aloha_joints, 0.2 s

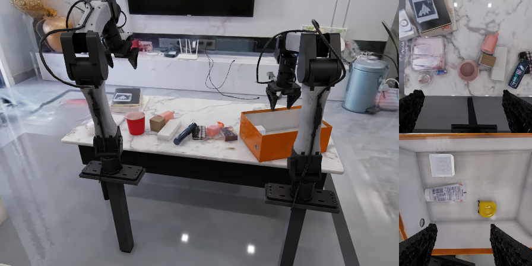R joints 12 97 89 -78 0 -12, 312 -243 168, 6 1 -100, 40 -92 1, 63. L joints 12 78 99 -85 5 11, 273 357 305, 43 1 -90, 1 -100 -1, 94. Camera -706 -149 602, 85 18 -49, 21 -98 0
[0.216, 1.362, 1.720, -1.486, 0.093, 0.188, 1.00, 0.210, 1.697, 1.560, -1.370, 0.001, -0.209, 0.67]

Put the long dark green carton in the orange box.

[0.216, 1.362, 1.720, -1.486, 0.093, 0.188, 1.00, 0.338, 1.686, 1.638, -1.455, 0.001, 0.071, 0.55]
